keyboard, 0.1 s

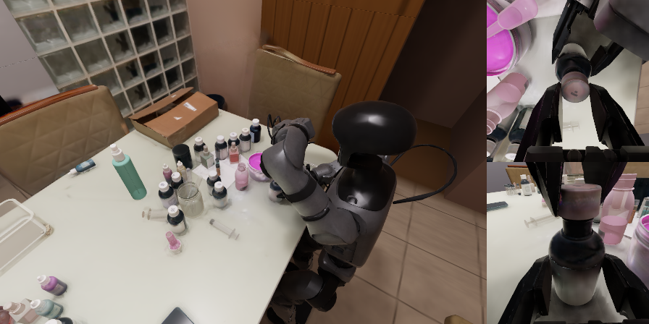R 111 608 465, -95 15 -26, -27 0 96, 48. L 109 547 464, 1 100 -1, 68 -1 -73, 27. Camera 654, 0 72 70, 100 0 0

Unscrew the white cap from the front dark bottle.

R> x42 L> r2 s1 x27
